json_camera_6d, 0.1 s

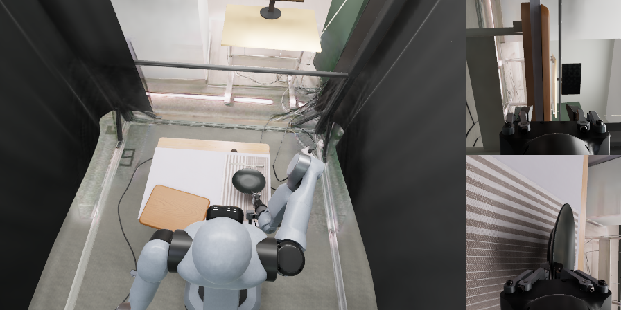R 113 219 1380, -19 -37 91, -3 -92 -38, 7. L -397 465 1338, 28 -84 47, 3 -48 -88, 56. Camera 1417, 3 -48 -88
{"right": {"position": [0.113, 0.219, 1.380], "rotation": [-0.981, 0.100, -0.166, -0.030, -0.924, -0.381], "gripper": 0.007}, "left": {"position": [-0.397, 0.465, 1.338], "rotation": [-0.960, -0.256, 0.112, 0.026, -0.481, -0.876], "gripper": 0.056}}

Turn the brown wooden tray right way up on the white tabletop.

{"right": {"position": [0.116, 0.224, 1.397], "rotation": [-0.961, 0.207, -0.185, -0.100, -0.879, -0.466], "gripper": 0.000}, "left": {"position": [-0.397, 0.465, 1.338], "rotation": [-0.960, -0.256, 0.112, 0.026, -0.481, -0.876], "gripper": 0.056}}
